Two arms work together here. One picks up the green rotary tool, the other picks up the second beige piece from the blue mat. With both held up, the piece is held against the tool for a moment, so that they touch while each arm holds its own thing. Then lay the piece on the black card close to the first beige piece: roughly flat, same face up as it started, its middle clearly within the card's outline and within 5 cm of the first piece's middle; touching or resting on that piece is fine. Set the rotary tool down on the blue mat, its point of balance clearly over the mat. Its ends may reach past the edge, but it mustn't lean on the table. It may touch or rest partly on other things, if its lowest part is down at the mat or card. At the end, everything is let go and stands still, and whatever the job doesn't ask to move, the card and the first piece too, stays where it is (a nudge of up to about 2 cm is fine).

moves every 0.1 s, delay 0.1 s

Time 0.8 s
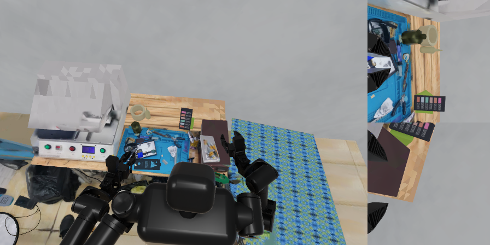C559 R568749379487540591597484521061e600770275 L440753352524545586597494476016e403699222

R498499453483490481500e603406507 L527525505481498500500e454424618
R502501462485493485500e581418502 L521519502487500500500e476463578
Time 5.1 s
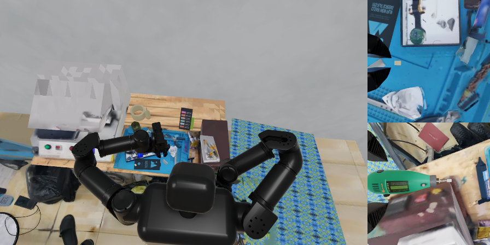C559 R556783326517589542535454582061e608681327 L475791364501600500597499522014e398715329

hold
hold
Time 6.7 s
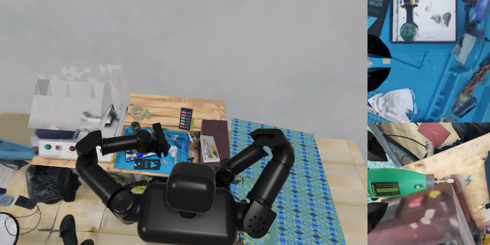C559 R558793331519588545535452580061e602684332 L476797366500600500597500525014e400714332

R502505503 L499504501
R501506503 L499503500
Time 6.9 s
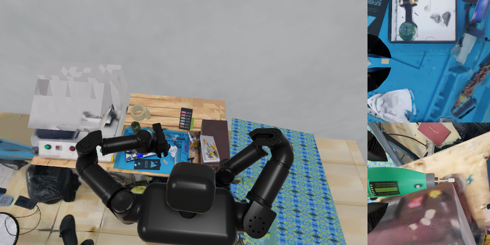C559 R558793331519587545534451580061e601684332 L476798367500600500597500525014e400715332

R502506502e493498503 L499503500e501495501
R502506502e492497503 L499503500e501494502
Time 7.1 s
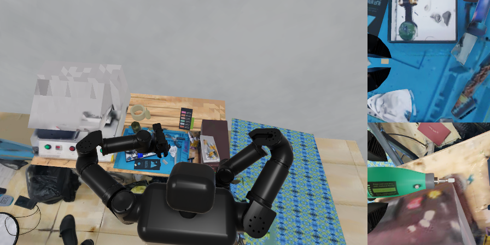C559 R558795332519587545535452580061e600684333 L476798366500600499597500525014e400714332

R502503502 L499503500
R501501502 L499503500
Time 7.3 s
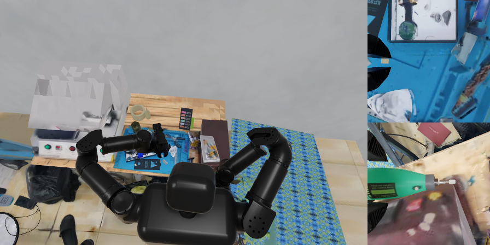C559 R559796332519587545534452580061e599683333 L476798366500600500597500525014e401713332

L499503500
L498503500
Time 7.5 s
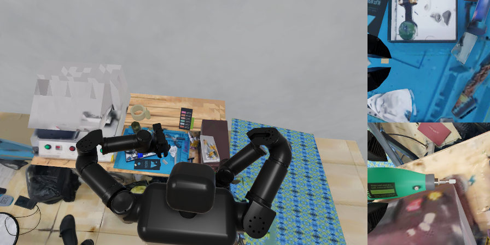C559 R559796332519587545534451580061e599683333 L476798366500600500597500525014e401713332

L498503500
L499503500
L499503500
L498503500
L498503500
L499503500
L499503500
L498503500
L498503500
L499503500
R500500500500500500460 L499502500500500500486
R500500500500500500460 L498501500500500500486
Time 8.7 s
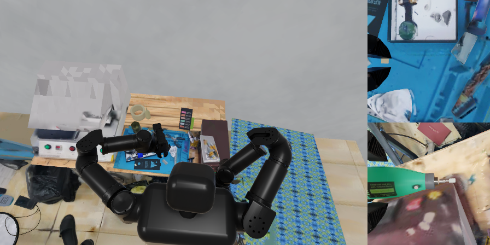C559 R559796332519587545535451580057e599683333 L476798367500600500597500525011e401713332

R500500500500500500460 L497501500500500501491
R500501499500500500460 L496501500500499501494
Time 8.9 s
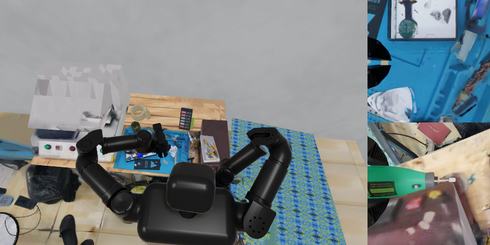C559 R559796332519587545535451580047e599683333 L476798367501600500597499524007e401713332

R500501499500500500460 L497501500500499501494
R500501499500500500460 L497501500500500501494
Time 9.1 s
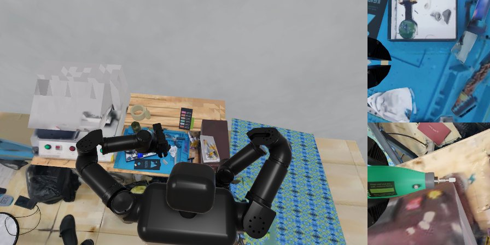C559 R559796332519587545535451580047e599683333 L476798367500600500597500525007e401713332

R499499498499498501490 L497496500
R498496498499497501490 L497490500
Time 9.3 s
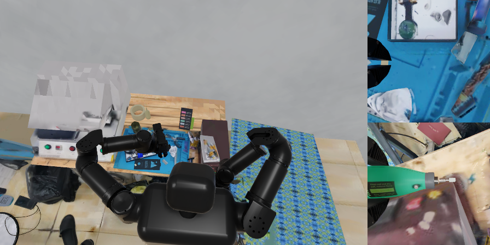C559 R559796332519587545534451580047e599683333 L476798366500600500597500525007e401713332

R496491496497493502490e502483493 L500476501
R494485497496489503490e506477488 L502466502
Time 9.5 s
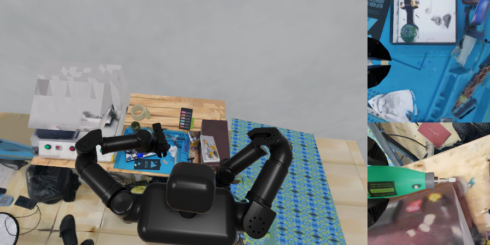C559 R558795331516589543532454583047e600682332 L475795366499600499597501525007e400712332

R491481500497487504490 L503468503500505497494
R488480500496486505490 L504474503500511495494
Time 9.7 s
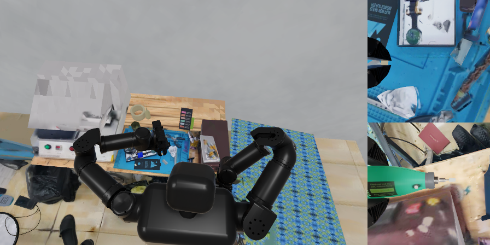C559 R557793330511591541526458587047e601677330 L476789366500600499597500523007e399710332

R479481502497488503490 L502479506500513495494e498485499
R470481505499492502490 L503481506500513495494e500485501
